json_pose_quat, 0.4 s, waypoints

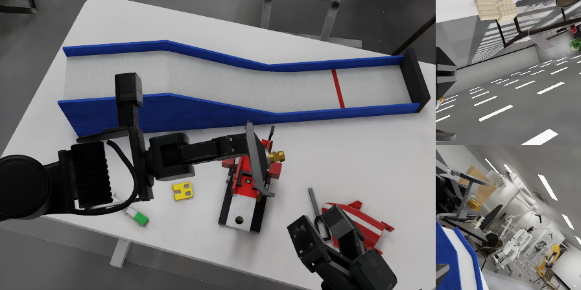R 347 -47 332, 64 76 4, 54 -41 -74, 95. L 409 59 329, 47 -88 12, -34 -5 94, 6. Camera 151 7 853, 42 15 -90, 33 -94 0
{"right": {"position": [0.347, -0.047, 0.332], "rotation": [0.543, -0.691, -0.013, -0.477], "gripper": 0.095}, "left": {"position": [0.409, 0.059, 0.329], "rotation": [0.687, 0.662, 0.054, 0.296], "gripper": 0.006}}

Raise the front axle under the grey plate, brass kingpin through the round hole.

{"right": {"position": [0.344, -0.011, 0.297], "rotation": [0.567, -0.675, 0.075, -0.467]}, "left": {"position": [0.425, 0.033, 0.284], "rotation": [0.805, 0.517, 0.042, 0.287], "gripper": 0.000}}
